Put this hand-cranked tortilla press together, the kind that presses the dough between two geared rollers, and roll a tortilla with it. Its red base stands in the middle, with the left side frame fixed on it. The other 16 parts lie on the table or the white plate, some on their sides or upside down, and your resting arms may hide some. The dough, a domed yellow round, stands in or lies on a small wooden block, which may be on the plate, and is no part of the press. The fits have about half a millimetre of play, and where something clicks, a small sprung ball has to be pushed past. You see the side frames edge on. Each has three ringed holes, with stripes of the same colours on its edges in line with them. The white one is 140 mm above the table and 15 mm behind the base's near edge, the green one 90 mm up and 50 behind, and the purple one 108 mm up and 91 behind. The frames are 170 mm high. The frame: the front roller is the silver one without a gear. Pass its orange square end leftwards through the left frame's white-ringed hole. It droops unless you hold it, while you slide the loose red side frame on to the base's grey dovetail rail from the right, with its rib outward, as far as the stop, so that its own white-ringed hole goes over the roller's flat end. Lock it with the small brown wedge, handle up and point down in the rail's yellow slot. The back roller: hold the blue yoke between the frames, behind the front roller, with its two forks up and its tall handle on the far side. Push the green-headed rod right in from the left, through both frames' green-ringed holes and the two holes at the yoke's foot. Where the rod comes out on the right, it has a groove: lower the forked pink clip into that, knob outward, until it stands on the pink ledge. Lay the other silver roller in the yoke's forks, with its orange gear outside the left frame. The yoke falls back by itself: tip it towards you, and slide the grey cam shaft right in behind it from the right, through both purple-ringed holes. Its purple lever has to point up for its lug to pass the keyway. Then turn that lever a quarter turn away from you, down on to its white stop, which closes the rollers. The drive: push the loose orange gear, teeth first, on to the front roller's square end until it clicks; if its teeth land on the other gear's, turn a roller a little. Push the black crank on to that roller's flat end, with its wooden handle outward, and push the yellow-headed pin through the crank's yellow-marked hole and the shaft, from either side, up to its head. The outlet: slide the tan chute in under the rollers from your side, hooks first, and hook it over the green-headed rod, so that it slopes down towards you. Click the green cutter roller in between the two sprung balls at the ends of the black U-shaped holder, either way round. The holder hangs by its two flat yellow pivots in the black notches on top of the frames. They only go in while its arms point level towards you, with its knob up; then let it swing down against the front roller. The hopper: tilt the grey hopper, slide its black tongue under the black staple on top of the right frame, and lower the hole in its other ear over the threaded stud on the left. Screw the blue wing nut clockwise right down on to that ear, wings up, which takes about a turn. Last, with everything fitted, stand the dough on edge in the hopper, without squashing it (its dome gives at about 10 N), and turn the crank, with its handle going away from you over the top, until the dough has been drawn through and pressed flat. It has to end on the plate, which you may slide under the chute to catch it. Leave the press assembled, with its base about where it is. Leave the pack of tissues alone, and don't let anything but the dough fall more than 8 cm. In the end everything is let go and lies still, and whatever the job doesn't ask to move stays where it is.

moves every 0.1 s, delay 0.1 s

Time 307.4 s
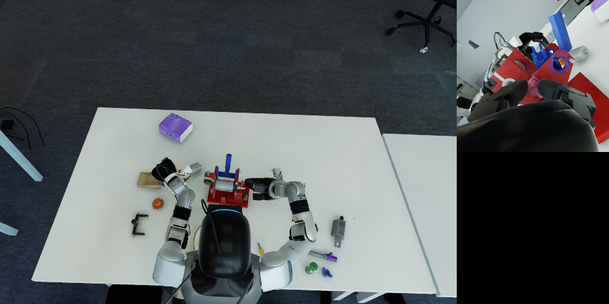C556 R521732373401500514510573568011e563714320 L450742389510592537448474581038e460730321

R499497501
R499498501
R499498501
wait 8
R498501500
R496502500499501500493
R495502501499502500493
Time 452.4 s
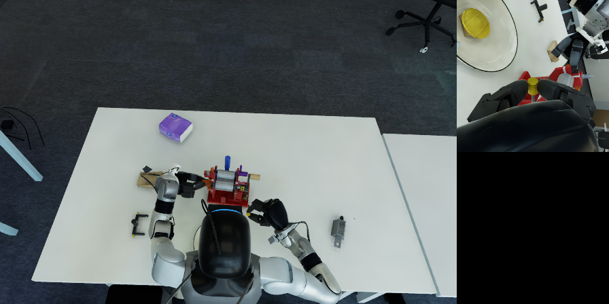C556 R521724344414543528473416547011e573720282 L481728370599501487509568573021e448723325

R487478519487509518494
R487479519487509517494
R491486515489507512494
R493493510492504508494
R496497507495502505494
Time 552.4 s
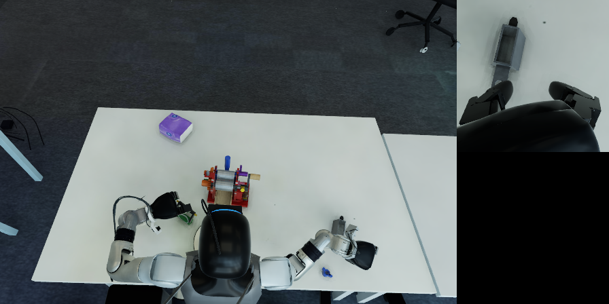C556 R617748320518586547598490481046e556736298 L462742350545583532588453499017e424718298

L502494501501500496490
L502494501501499496490
L502495501500499497490
L502494502500499496490
L502493502501500496490
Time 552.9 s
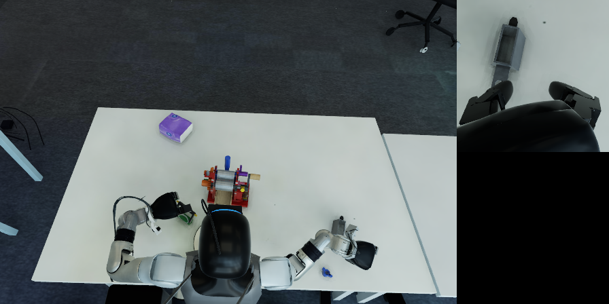C556 R617748320518586547598490481046e556736298 L462742350544584532589453499017e424718298

L503493502501500495490
L503493501501500495490
L502494501500499496490
L502494501500499496490
L502494501500500496490
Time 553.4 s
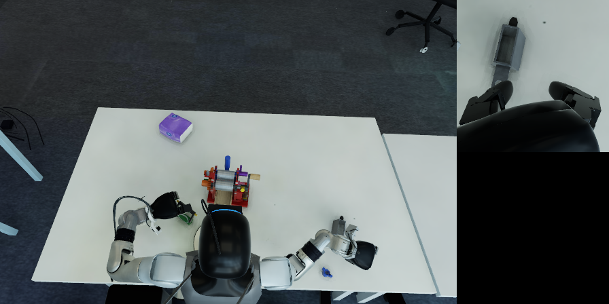C556 R617748320518586547598490481046e556736298 L462742350545583532588453499017e424718298

L503493501501500496490
L502493501501500496490
L502494501501500496490
L502494501501499496490
L502494501500499496490
L502494502500499496490
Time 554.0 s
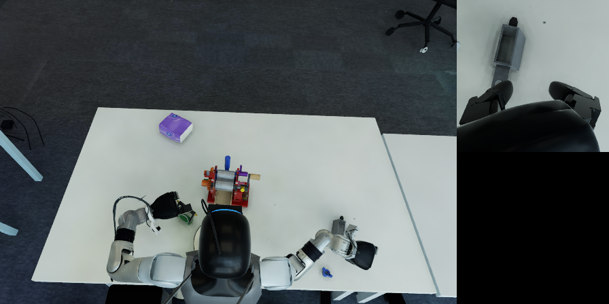C556 R617748320518586547598490481046e556736298 L462742350545583532588453499017e424718298

L502493502501500496490
L502493502501500496490
L502494501501500496490
L502494501500500496490
L502494501500500496490
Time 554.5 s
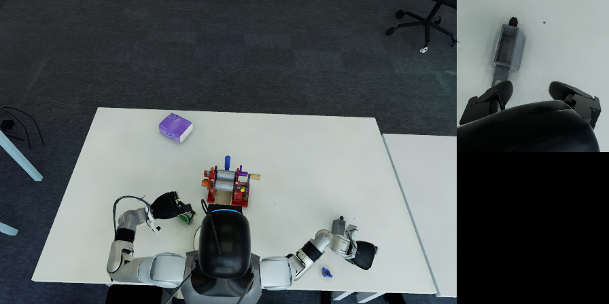C556 R617748320518586547598490481046e556736298 L462742350545583532588453498017e424718298

L502494501500499496490
L502494501501499496490
L502494501501499496490
L502493502501500496490
L502493502501500496490
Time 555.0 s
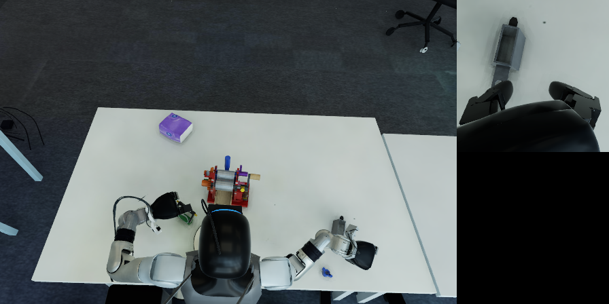C556 R617748320518586547598490481046e556736298 L462742350545583533588453499017e424718298

L502494501501500496490
L502495501500500496490
L502495501500499496490
L502495501500499496490
L502495501500499496490
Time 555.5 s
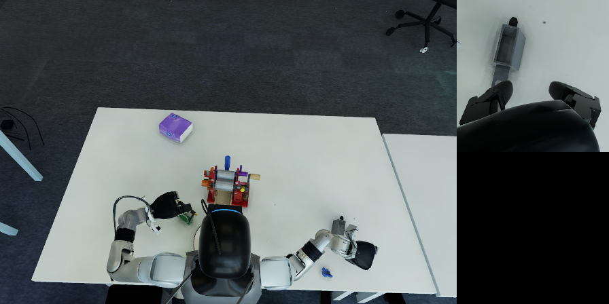C556 R617748320518586547598490481046e556736298 L462742350545583532588453499017e424718298

L502493501501500496490
L502494501501500496490
L502494501501500496490
L502494501501500496490
L502494501500500496490
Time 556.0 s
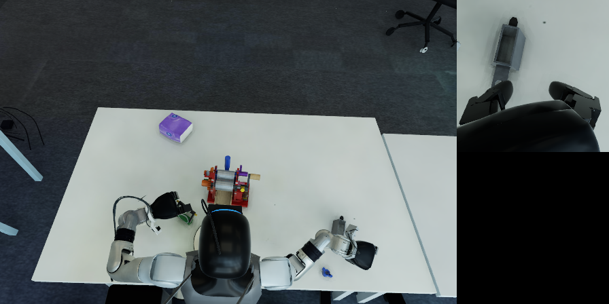C556 R617748320518586547598490481046e556736298 L462742350545583533588453498017e424718298

L502494501500499497490
L502494501500499497490
L502494501501499496490
L502493502501500495490
L502493502501500496490
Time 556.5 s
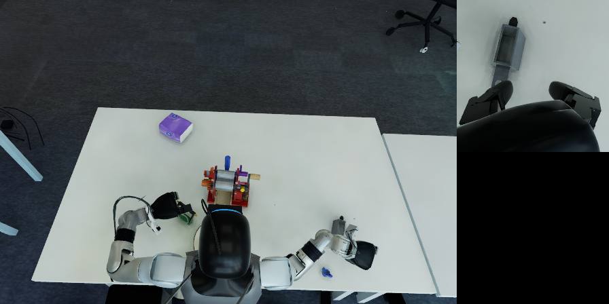C556 R617748320518586547598490481046e556736298 L462742350545583533588453498017e424718298

L502494502501500496490
L502495501500500497490
L502495501500500497490
L502495501500499496490
L502495501500499496490
L502494501500499496490
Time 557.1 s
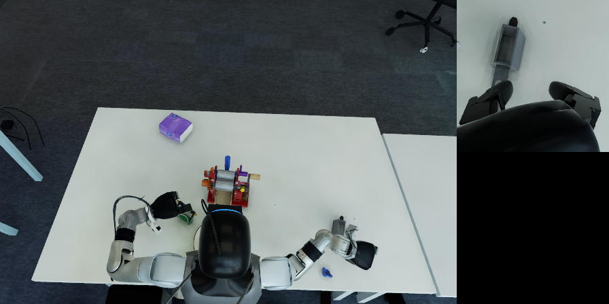C556 R617748320518586547598490481046e556736298 L462742350545583532588453499017e424718298

L502494501501500496490
L502493501501500496490
L502494501501500496490
L502494501500499496490
L502494501500499496490
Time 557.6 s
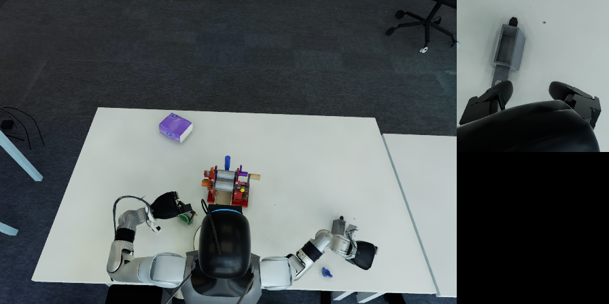C556 R617748320518586547598490481046e556736298 L462742350545583532588453498017e424718298

L502494501500499496490
L502493501501500496490
L502493501501500496490
L502495501501500497490
L502495501501500497490
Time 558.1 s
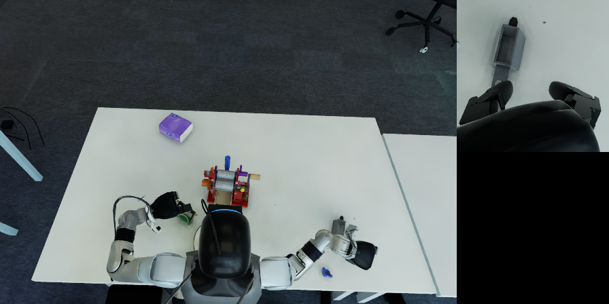C556 R617748320518586547598490481046e556736298 L462742350546583532588452499017e424718298

L501495501501500497490
L501495501501500497490
L501495501
L501496501
L501496501
L501496501
L501496501
L501496501
L501496501
L501496501
L501496501
L501497501
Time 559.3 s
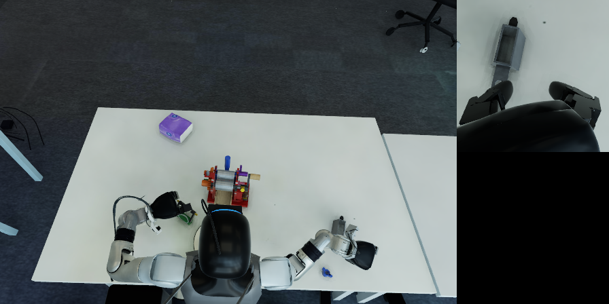C556 R617748320518586547598490481046e556736298 L463741350547582533587451498017e424718298

L501498501
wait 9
L500503500
L500506499
L500507499
L499509499
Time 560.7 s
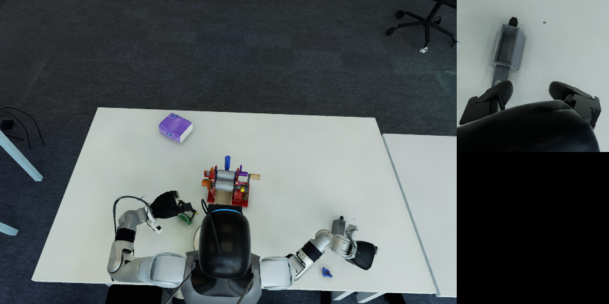C556 R617748320518586547598490481047e556736298 L463741351548581534586449498017e424719298

L500511498
L500510498
L500507498
L500505498
L500504498
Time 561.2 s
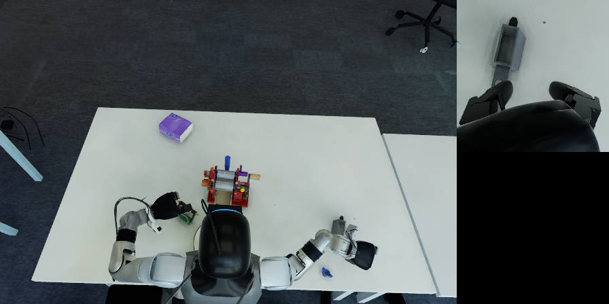C556 R617748320518586547598490481047e556736298 L463743351548581534586449498017e424719298

L500504498
L500504498
L500504498
L500504498
L500503498
L500502499
hold
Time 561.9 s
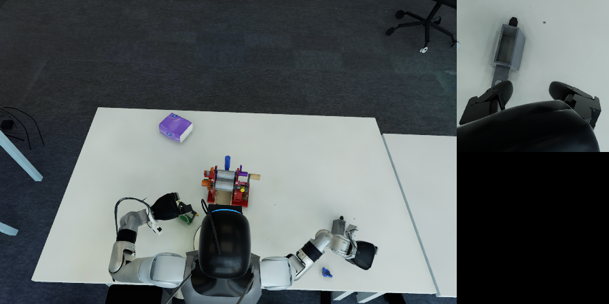C556 R617748320518586547598490481047e556736298 L463744350548581533587450498017e424720298

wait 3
L501500499502500502490
L502499499503500505490
L503498498505500506490
L503497499506500506490
L502499500505500505490
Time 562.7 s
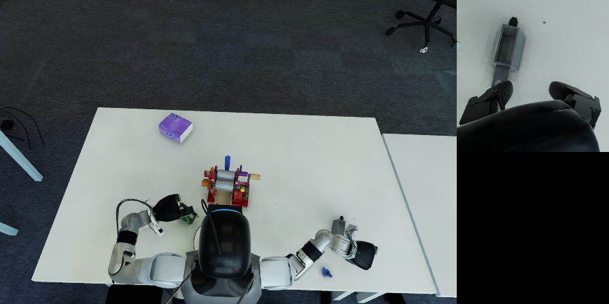C556 R617748320518586547598490481047e556736298 L464744349544582536589454496017e424720297

L501501501504500504490
L500501501502500503490
hold
L499499500
L498499501
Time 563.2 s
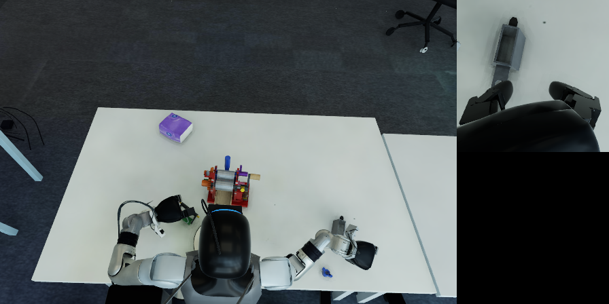C556 R617748320518586547598490481047e556736298 L464744349541583538590458495017e424720296

L498499502
L497499502
L498499501
hold
L499500501499500498490
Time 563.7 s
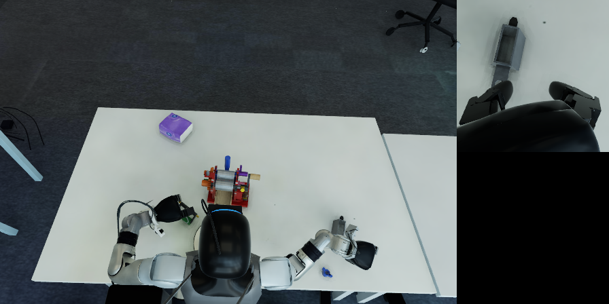C556 R617748320518586547598490481047e556736298 L464744350541583538591458495017e424720296

L498501502497500495490
L497502502495500494490
L497503501494500493490
L498503500496500495490
L500503500498500497490
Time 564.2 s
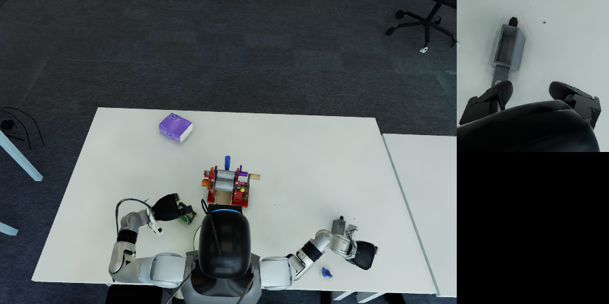C556 R617748320518586547598490481047e556736298 L463745350547582534587451498017e425720298

L501502499
hold
hold
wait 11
L500502500
L500504500
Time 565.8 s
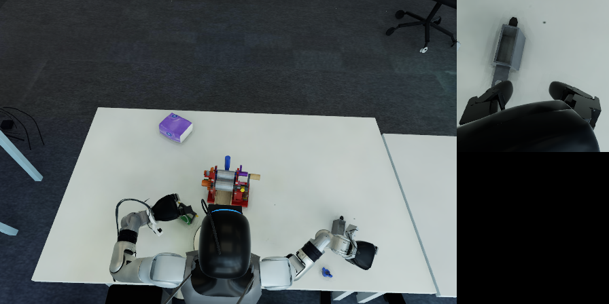C556 R617748320518586547598490481047e556736298 L463746350547581534587450498016e425720298

L500506500
L499506501
L499507501
L499507501
L499507500
